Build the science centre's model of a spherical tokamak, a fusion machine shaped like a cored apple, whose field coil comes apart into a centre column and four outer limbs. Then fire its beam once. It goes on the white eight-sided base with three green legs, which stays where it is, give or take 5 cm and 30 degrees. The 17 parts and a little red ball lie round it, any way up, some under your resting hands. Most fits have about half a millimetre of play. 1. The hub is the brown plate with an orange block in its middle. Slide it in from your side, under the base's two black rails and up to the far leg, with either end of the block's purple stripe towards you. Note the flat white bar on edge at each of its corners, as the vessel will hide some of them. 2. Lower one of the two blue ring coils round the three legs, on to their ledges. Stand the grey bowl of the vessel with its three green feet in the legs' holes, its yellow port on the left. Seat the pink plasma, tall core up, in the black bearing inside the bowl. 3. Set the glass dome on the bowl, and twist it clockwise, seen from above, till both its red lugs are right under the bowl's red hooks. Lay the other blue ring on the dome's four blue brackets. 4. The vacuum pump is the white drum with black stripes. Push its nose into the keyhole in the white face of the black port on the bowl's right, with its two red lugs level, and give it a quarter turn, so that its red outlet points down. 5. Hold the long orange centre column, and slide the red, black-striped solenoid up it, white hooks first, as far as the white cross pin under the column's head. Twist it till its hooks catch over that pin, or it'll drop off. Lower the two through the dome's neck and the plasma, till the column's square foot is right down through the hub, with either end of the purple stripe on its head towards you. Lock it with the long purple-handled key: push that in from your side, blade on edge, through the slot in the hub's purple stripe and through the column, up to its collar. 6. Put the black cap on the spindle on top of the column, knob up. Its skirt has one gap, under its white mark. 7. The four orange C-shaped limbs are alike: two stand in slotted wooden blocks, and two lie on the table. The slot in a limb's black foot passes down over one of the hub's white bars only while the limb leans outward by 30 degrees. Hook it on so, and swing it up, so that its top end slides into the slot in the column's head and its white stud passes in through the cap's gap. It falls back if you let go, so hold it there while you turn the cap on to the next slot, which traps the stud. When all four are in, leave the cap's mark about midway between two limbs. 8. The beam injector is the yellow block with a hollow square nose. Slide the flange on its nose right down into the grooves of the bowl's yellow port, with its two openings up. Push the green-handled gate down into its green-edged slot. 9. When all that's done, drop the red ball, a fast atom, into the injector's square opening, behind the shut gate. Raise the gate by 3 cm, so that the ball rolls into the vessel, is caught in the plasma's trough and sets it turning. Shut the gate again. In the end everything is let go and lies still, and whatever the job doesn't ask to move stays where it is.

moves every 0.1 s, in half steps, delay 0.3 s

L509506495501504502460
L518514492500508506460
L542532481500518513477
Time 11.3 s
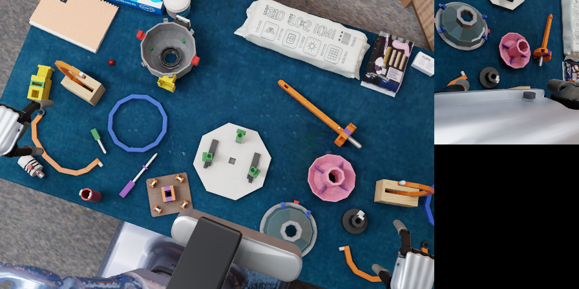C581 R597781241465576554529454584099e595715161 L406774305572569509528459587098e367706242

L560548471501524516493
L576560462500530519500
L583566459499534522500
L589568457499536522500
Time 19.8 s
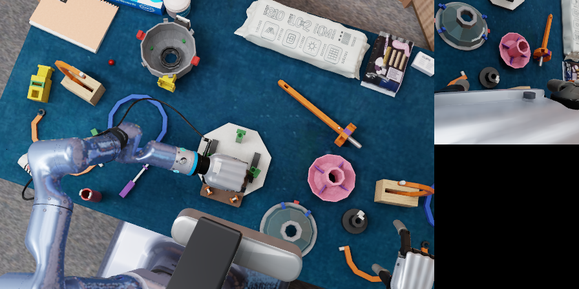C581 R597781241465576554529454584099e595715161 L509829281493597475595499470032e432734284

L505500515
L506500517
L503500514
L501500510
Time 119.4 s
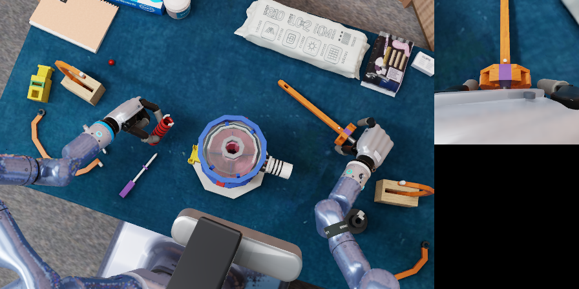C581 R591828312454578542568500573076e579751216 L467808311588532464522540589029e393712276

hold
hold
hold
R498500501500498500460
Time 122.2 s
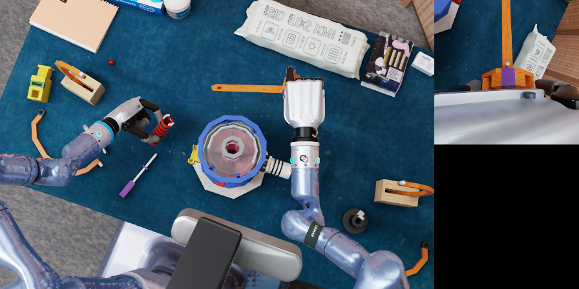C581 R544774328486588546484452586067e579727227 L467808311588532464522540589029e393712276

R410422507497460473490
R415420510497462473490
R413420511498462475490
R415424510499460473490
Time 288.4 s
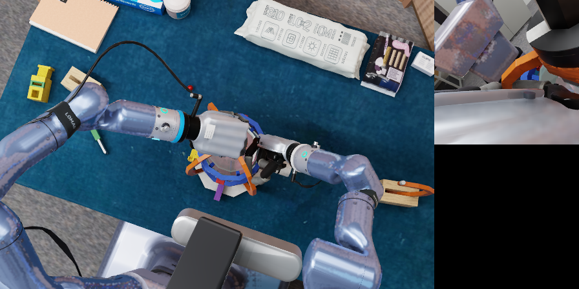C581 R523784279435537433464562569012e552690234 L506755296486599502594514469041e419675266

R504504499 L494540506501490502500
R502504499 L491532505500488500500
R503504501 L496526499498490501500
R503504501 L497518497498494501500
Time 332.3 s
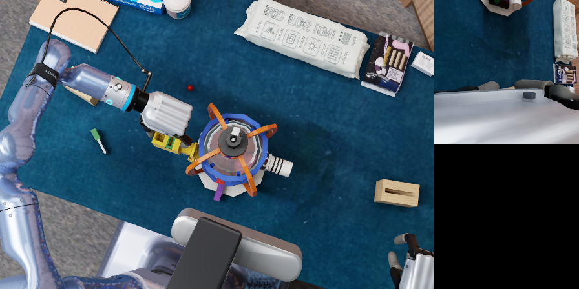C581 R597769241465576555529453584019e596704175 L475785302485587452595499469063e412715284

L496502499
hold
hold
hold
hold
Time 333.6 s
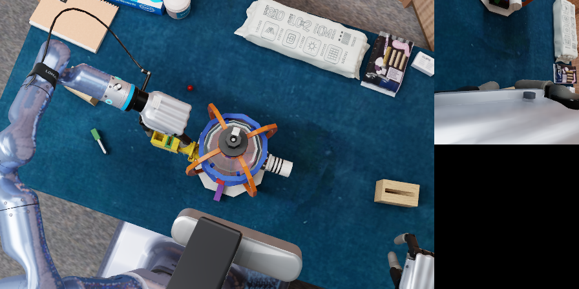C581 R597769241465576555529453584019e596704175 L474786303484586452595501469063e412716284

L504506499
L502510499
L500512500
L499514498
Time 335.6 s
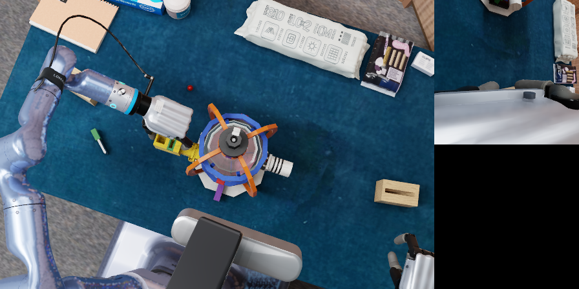C581 R597769241465576555529453584020e596704175 L474794302484586452595501469063e415722285

L500500500500500500506
hold
hold
hold
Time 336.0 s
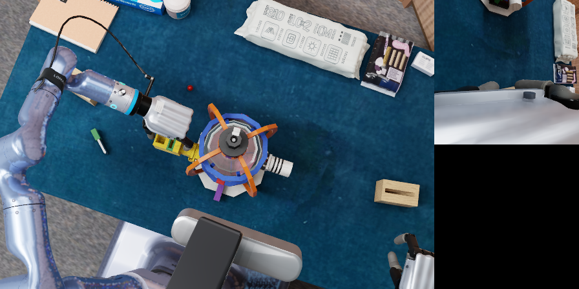C581 R597769241465576555529453584020e596704175 L474795302484587453595501469073e415722285

L501492504
L503486508
L505470515
L508458523
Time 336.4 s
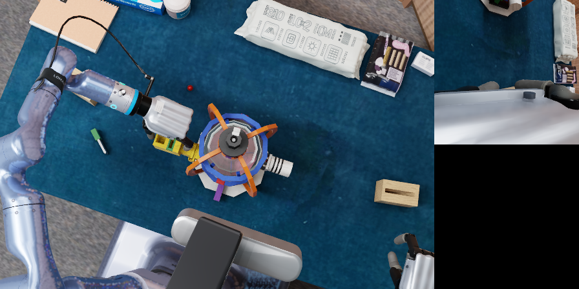C581 R597769241465576555529453584020e596704175 L474795302484587453595501469073e415722285

L474446524507486496500
L439440521512470492500
L417476509508460491500
L416516495507460489500
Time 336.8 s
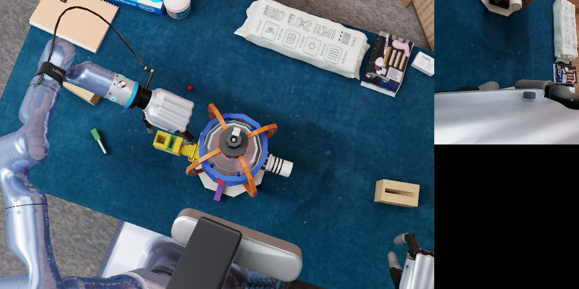C581 R597769241465576555529453584020e596704175 L474788306485587454596502471073e414719284

L415550497508460491500
L424564500508462491500
L429576501506466492500
L432576504508466491500
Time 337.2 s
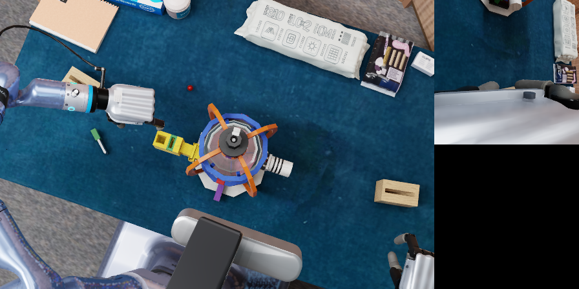C581 R597769241465576555529453584020e596704175 L456786310502592461600497498073e393708275

L433578508509466490500
L431578509508466491500
L430578511508466493500
L429576514510466492500
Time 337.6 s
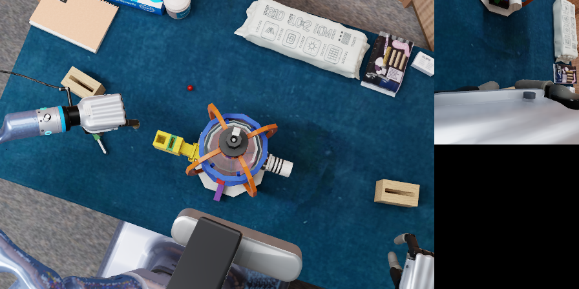C581 R597769241465576555529453584020e596704175 L441802311515594470597491522073e380718266

L435568514510470492500
L439560514511474494500
L458536514509482495500
L472522510506488498500
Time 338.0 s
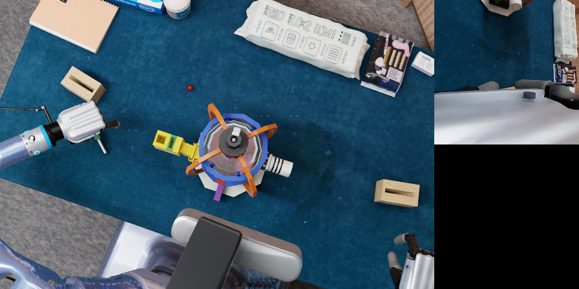C581 R597769241465576555529453584020e596704175 L427819312526594480589485543073e375735257

L487504511504494499500
L496498506
L500494506
L502496506
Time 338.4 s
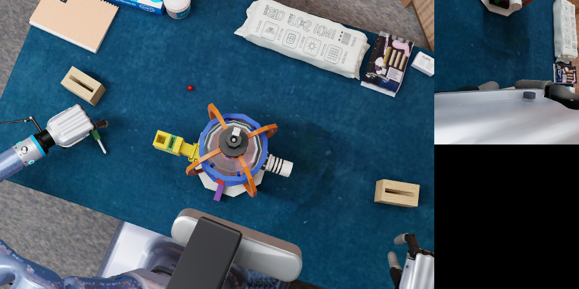C581 R597769241465576555529453584020e596704175 L419828313530595487583481552073e376746252

L502496506
L504496505
L501496504
hold
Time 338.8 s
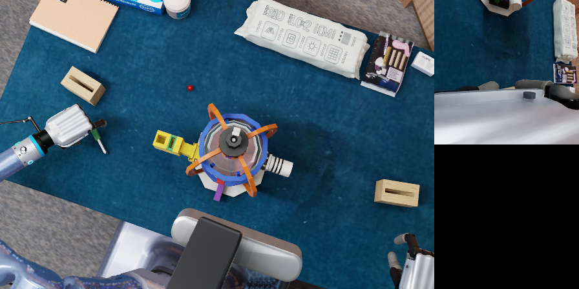C581 R597769241465576555529453584020e596704175 L418828313530595487583481552073e376747252

hold
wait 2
L500500500500500500460
L500500500500500500460
L500500500500500500476
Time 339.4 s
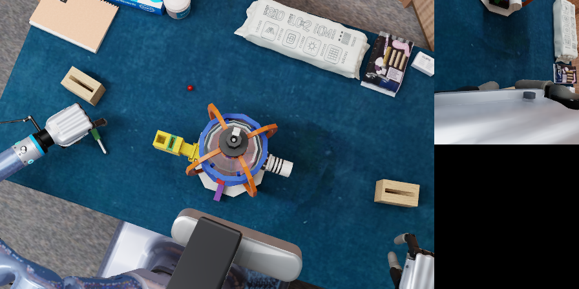C581 R597769241465576555529453584020e596704175 L419827313530594488583480552073e376747252

L500500500500500500493
hold
hold
hold
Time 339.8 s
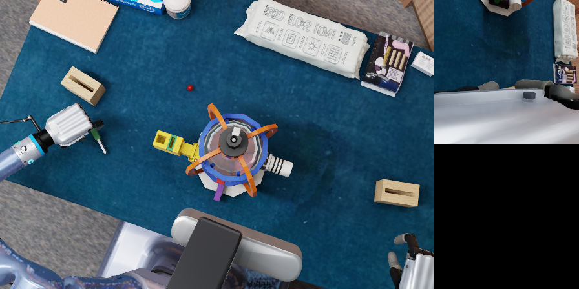C581 R597769241465576555529453584020e596704175 L419827314530594488583480552030e376747252

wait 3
L506512498
L508524497
L507526496
L503522497
L503518497
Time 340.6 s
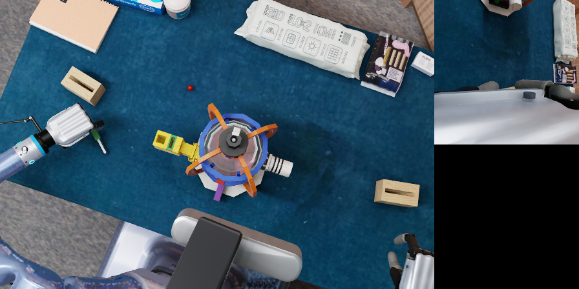C581 R597769241465576555529453584020e596704175 L420829313531594488583480552030e377748252

L503512497
L501512496
L502514495
L502516495
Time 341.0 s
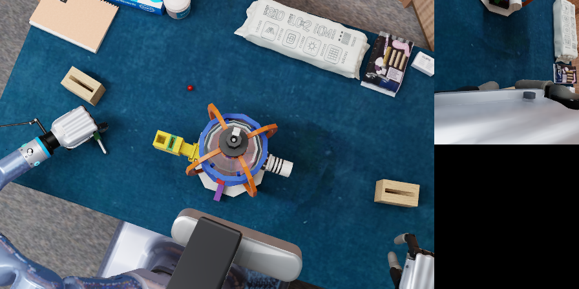C581 R597769241465576555529453584020e596704175 L421832313531594488583479553030e380752252

L502516495
L501510496
L499506496
L499504496
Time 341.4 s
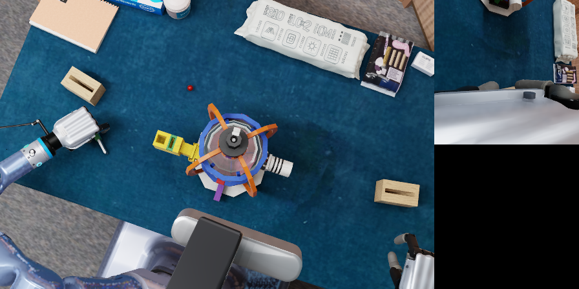C581 R597769241465576555529453584020e596704175 L422834313531594488582479553030e381755252

L499504496
L501504496
L501504496
L499504496
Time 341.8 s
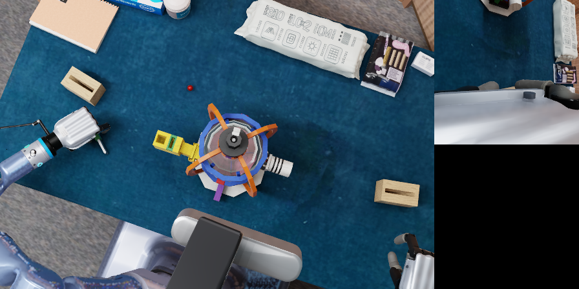C581 R597769241465576555529453584020e596704175 L422835313531594488582479553030e382756252

L497502497
L499502498
hold
hold
hold
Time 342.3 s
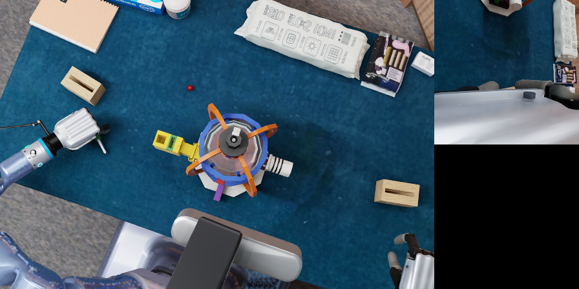C581 R597769241465576555529453584020e596704175 L422835313531594488583480552030e382756252

L500500500500500500473
L500500500500500500473
L500500500500500500491
L500500500500500500491
L500500500500500500491
L500494500
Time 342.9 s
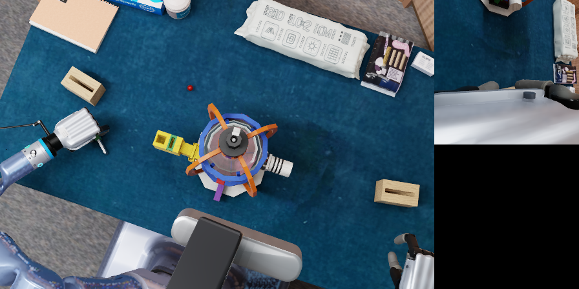C581 R597769241465576555529453584020e596704175 L422835313531594488583480552014e381754251

L500486500
L504466501504500501491
L511448502508502499491
L540428505522508497491
L558418510538514500491
L570412506542518498491
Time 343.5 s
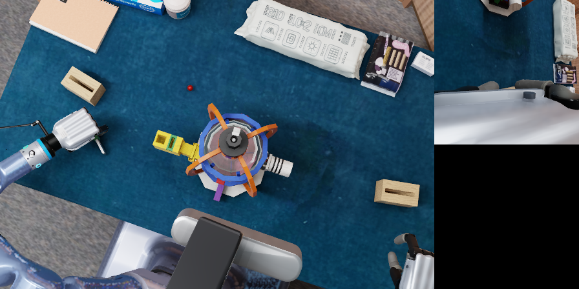C581 R597769241465576555529453584020e596704175 L421831312528595490584481551014e378750251

L566414509542518498491
L565414510542518498491
L565412510544518500491
L565412510544518500491
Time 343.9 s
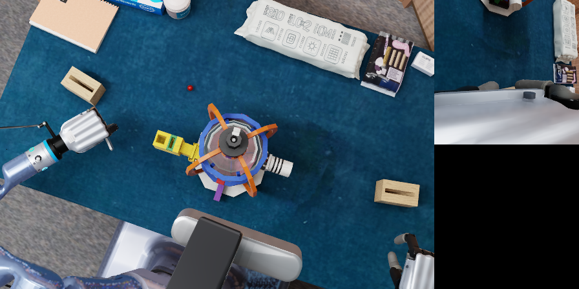C581 R597769241465576555529453584020e596704175 L432816313526596512589471535014e373742250

L565412510542518500491
L563412510544518500491
L563414510544518500491
L562416508545518502491
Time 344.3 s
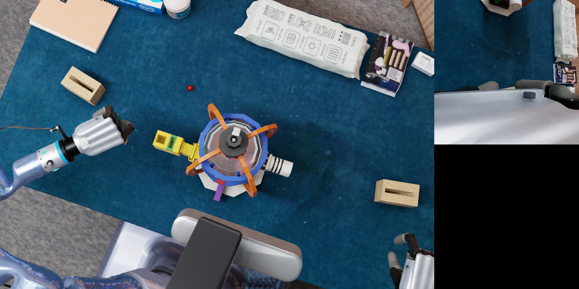C581 R597769241465576555529453584020e596704175 L446798314527587541594466509014e372739251

L562416508545518502491
L559426501543518502491
L557434493543518502491
L553452482543518502491
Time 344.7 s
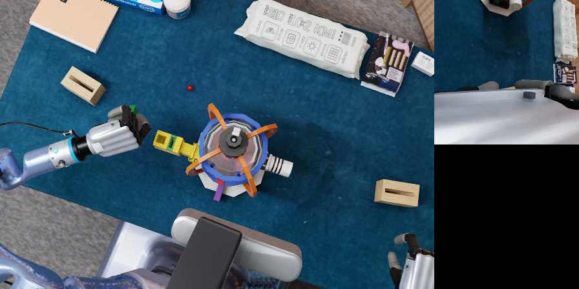C581 R597769241465576555529453584020e596704175 L456785315532573561594468489014e373737254

L548464473545518502491e518506523
L544486455544520500491e518516517
L539508440541520503491
L530522445533516504491
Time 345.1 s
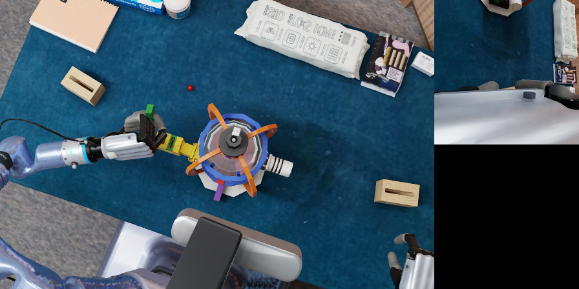C581 R597769241465576555529453584020e596704175 L467774313539551577592479468014e376736258

L524522458528512501491
L513522477515506501491
L504518494e513502514
L499508503e509496514
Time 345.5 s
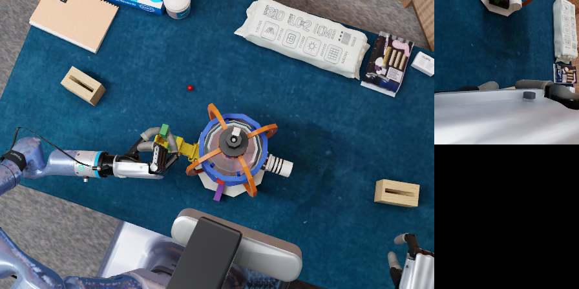C581 R597769241465576555529453584020e596704175 L475775302548528583587492452014e379740260

L501506497
hold
hold
hold
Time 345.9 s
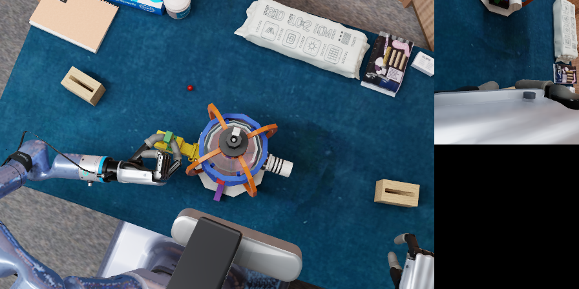C581 R597769241465576555529453584020e596704175 L476778300549525583587495450014e381742262

L499502503
L497506503497498497491
L499510503
L500510500
L500508500e508498510
L500506500e508496512
